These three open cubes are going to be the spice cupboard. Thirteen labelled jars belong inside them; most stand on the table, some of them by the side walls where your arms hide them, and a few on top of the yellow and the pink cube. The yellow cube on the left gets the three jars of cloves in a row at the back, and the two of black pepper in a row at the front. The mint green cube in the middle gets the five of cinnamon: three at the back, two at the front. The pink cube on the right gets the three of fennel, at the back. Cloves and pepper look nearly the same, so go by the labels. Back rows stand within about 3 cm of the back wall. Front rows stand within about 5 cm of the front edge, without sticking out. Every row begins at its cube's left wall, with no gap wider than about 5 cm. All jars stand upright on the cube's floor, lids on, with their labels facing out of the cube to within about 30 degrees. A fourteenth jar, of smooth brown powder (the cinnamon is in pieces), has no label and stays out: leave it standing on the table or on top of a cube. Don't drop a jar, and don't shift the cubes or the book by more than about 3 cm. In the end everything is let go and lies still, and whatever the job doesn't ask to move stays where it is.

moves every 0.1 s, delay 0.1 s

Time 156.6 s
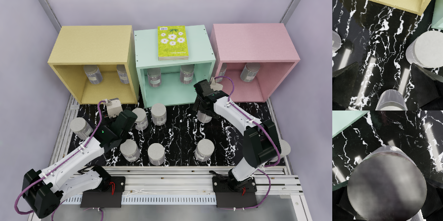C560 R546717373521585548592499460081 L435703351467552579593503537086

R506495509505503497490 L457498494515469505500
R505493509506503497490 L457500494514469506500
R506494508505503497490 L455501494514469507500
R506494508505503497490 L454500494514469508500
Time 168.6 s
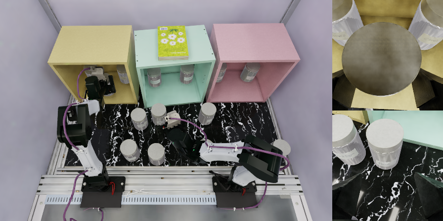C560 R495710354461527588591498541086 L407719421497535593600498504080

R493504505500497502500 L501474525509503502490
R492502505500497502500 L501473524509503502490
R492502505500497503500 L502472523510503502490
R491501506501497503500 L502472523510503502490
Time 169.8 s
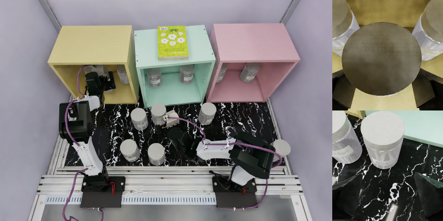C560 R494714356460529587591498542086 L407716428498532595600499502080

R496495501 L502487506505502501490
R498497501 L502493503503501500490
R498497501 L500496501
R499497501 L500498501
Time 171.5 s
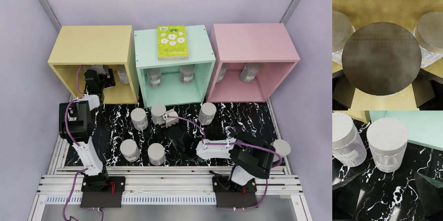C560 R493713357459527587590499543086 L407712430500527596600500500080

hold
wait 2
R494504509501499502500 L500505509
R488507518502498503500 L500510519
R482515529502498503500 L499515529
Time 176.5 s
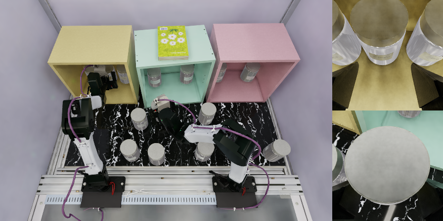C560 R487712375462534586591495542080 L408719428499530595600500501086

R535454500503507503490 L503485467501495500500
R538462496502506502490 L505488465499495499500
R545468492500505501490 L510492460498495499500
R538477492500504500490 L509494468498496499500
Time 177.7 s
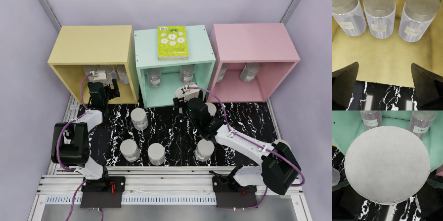C560 R518689374471530591595499531080 L416707403488531594599500513086

R535488491501500500490 L505507462493493499500
R533489490501499501490 L505509461492492500500
R540491490501499501490 L509512454490491500500
R532492492 L507512462492493500500
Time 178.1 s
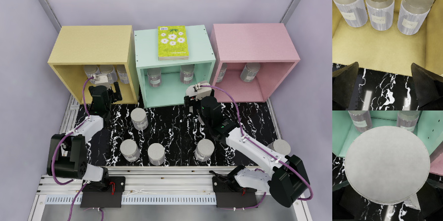C560 R528686374472530591596499529080 L419704396485532594599499516086

R531489494502499501490 L504511463492492500500
R529490494502498501490 L502514461491490500500
R536491494502498501490 L506515454490490501500
R530493494 L505514462491492501500
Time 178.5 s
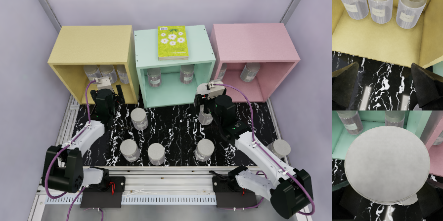C560 R539682374475528593596500526080 L424700388480533592598499521086

R527492496505498501490 L502513462492491501500
R526493498506498501490 L500515462491489501500
R533494500507498501490 L504514458491488502500
R529489501508499501490 L503513464492491502500
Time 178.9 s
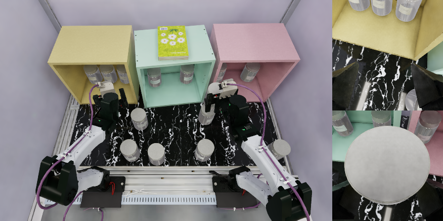C560 R553682375479527594598501522080 L430698379476536590597498526086

R527485504512499501490 L501510465493489502500
R524486507515498501490 L500508466494488502500
R531489509517499500490 L505505464494487502500
R527489508515500500490 L505500470496490501500
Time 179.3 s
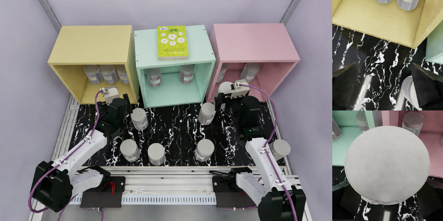C560 R565683377483521596599501517080 L435700370472540587595500531086

R524492510516500499490 L504497473498489501500
R521497513516499499490 L503498472498488501500
R525506514516500498490 L508498469497488502500
R522504511513501498490 L505500475497490502500
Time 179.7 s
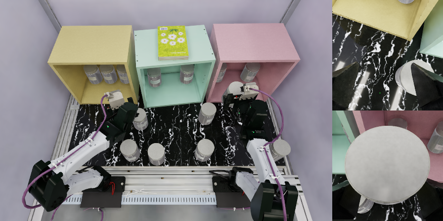C560 R575687380488513598599500512080 L441696363469541586594496535086

R519502513513501498490 L501505478497489504500
R516500515514501497490 L499509478496489504500
R519507518514501497490 L503507478496490504500
R517508513511502498490 L503505481497492504500
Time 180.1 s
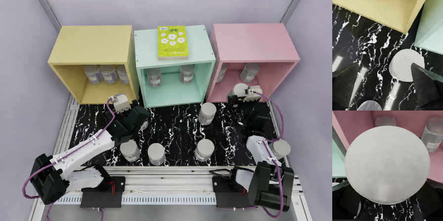C560 R581693384491509599600500509080 L446696359466543584592495540086

R515508515508502498490 L500505483498492504500
R512503519506501498490 L498507483498491505500
R514506525504501499490 L502507483497492505500
R513504522503501499490 L499506486498493506500
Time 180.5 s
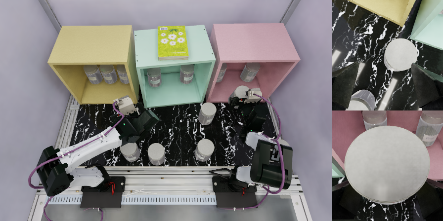C560 R587706388495513599600501505080 L453698355464546581590493544086

R513498529502502499490 L498507487498492506500
R511492535502502498490 L498509487498491506500
R513494543500502498490 L503510487498491506500
R511498535498502499490 L500509488499493507500
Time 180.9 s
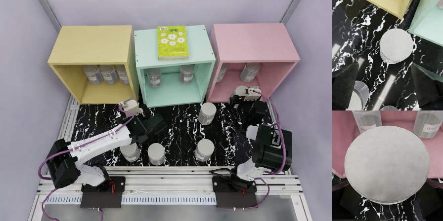C560 R591710397496517598600502504080 L459700352462549578587491548086

R510502535495503500490 L500511488499493507500
R508502537493502500490 L502513489498493507500
R508500546493502500490 L508516489498492507500
R504498539494502500490 L504515490497494507500
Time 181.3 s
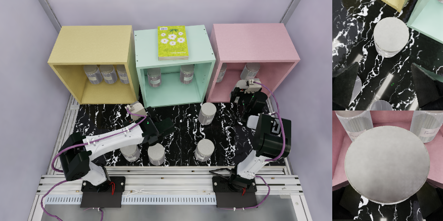C560 R595713408498524597600503501080 L465704351458550576584491553086

R502498536495501500490 L501515489497494507500
R500497532495501499490 L497513490496495507500
R501494535497501499490 L498512491496496507500
R500492532 L497513491496497508500
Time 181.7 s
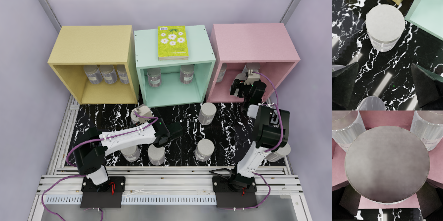C560 R597715419499529596600503500080 L470708350455551574582490557086

R499491526 L494511491496497508500
R498491521 L494509492496498509500
R497489519 L493507493496499509500
R497487518 L491507493496499510500
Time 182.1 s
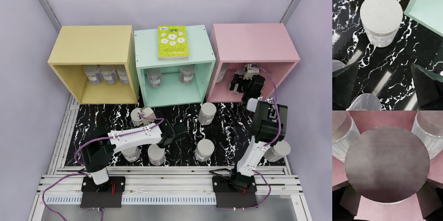C560 R598716425500532595600503499080 L473711349454552572581490558086

R496486517503499499490 L490506493495500510500
R496485516504499499490 L490505493496500510500
R496486516504499499490 L490505493496500510500
R495485516504499499490 L490505493496500510500
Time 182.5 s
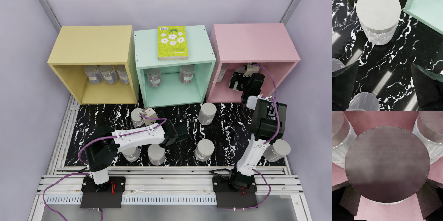C560 R598716428500531595600503499080 L474712349454552572581491558086

R495485513504499499490 L489505493496500510500
R494484510504499499490 L487503493496500510500
R495484508503499499490 L486502493496500510500
R495484507503499499490 L486501493496500509500
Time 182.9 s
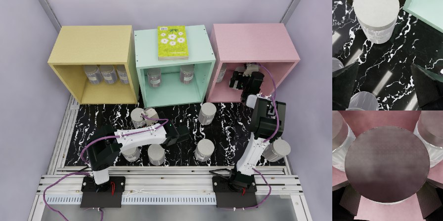C560 R598716429500531595600503499080 L475713349454552572581491558086

R495484507503499499490 L486501493496500510500
R495486507504500499490 L485501493496500510500
R497489504503500499490 L486501494497500509500
R499493502 L489500495497500507500
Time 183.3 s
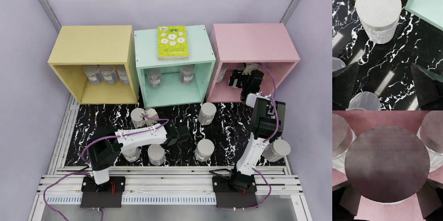C560 R596714431499530595600503501080 L474714348452552571581496559086

R502493501 L491499496498500505500
R503493501 L494500498499500504500
R502493501 L497500499
R502494501
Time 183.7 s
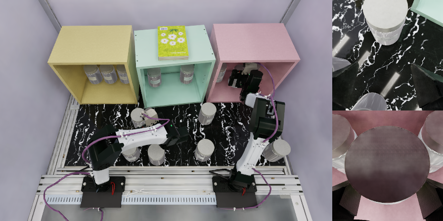C560 R596714431499530595600502500080 L471713347449551570581501559086

R502494501
R502494501
R502494501
R501495501
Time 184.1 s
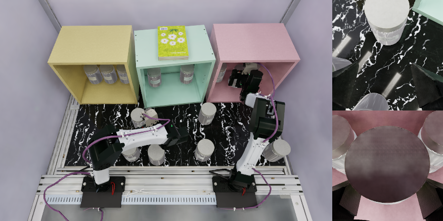C560 R596714431499530596600502500080 L471714347449551569581501559086

R501495500
R501496500
R501497500
R500497500
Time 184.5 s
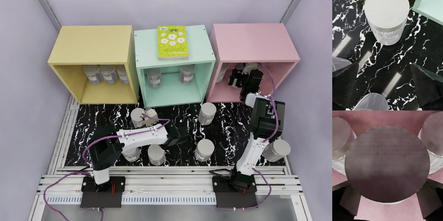C560 R596713431499529596600502500080 L471714347449551569581501559086

R499497500
R499498500
R500498500
R500498499
R500498499
R500502507 L499505511501501498500
R500506514 L498511520502503498500
R500512524 L491517530501503498500
R501525530 L481520536
R499543529494500501490 L478518538
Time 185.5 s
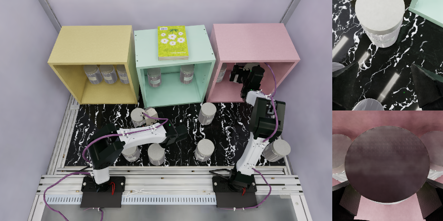C560 R598706438500521598600500500080 L469719353450551570581501558086

R496553523491500502490 L481513536502503498500
R494550515490500502490 L488508529503503498500
R493541511491500502490 L490506524503503498500
R494534509493500502490 L491504520503503499500
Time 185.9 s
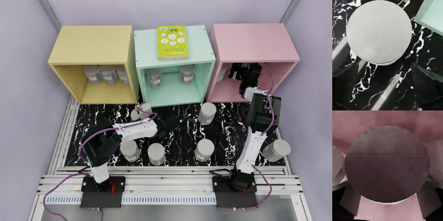C560 R598712445500523597600500500080 L464724361450551570582500558086

R495533507493500501490 L488504517
R495537505492500502490 L489502515
R495540502491500502490 L492499511
R495542501491500502490 L493498509502500499500
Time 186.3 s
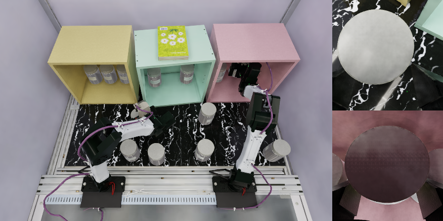C560 R598710448500521598600500500080 L461727365450551570582501557086

R494543501491500502490 L492498507
R494543501491500502490 L490499506
R494543502491500502490 L488500506501499499500
R494542501492499502490 L487501505500499500500
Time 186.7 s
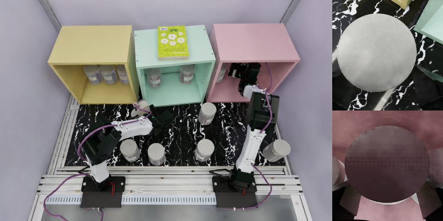C560 R598712448500522598600500500080 L459728367450551570582501557086

R494540501492499502490 L490499504
R494539499492499502490 L493498503
R494536499493499502490 L494498501
R494535499493500502490 L495498500
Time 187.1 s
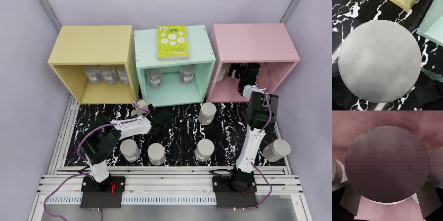C560 R598714449500522597600500500080 L458728368450550570582502558086

R494534499493499502490 L494499500
R494534499493499502490 L494498500
R494532498493500501490 L495498500
R495523497494500501490 L498497501
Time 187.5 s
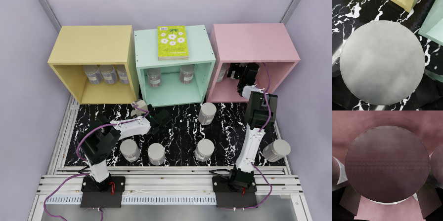C560 R597720449500526597600501500080 L457728367449550570582502558086

R497511498497500501490 L501498501
hold
R502498499 L500502499
R502498499 L500502499
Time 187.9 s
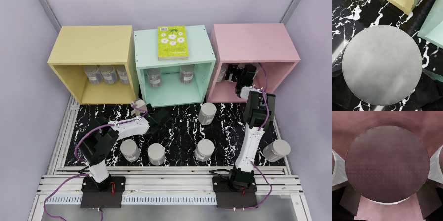C560 R596723448499528596600501500080 L457727368450550570582501558086

R501498499 L500502499
R501498499
R501498499
R501498499
R501498499
R501499499
R501498499
R501499499
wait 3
R500499499500500500514 L500501500500500500463
R500499499500500500508 L500500500500500500463
R500499499500500500507 L500500500500500500470
L500500500500500500470
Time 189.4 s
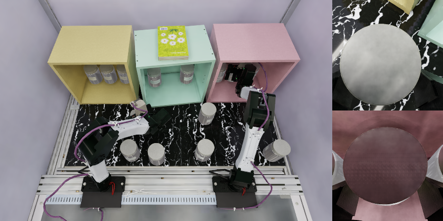C560 R596722449499528596600502500087 L457727368450551570582501558081

L500500500500500500470
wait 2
R501497488500500499500 L498491498499500501490
R502492478502499499500 L495482495497500503490
R501489465 L497474497498500502490
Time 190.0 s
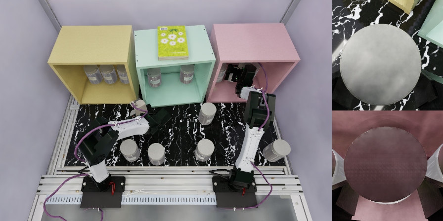C560 R596723446499529596600502500087 L457727367450551570582501558081

R501484461503498498500 L500466500
R502484466504497498500 L505464506502501499490
R497486466503495498500 L504465510503503498490
R492491464502492498500 L500470512503505498490
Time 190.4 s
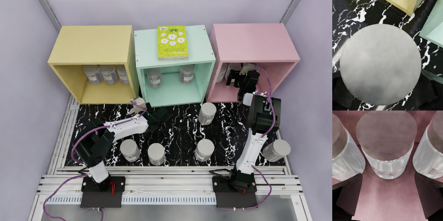C560 R596718434499527596600502500087 L456721367450552570582503557081

R488498458500490498500 L497472513503506499490
R490499469500491498500 L498477512503505499490
R489498470501489498500 L494482512503507500490
R487499469501488498500 L489486513502508500490
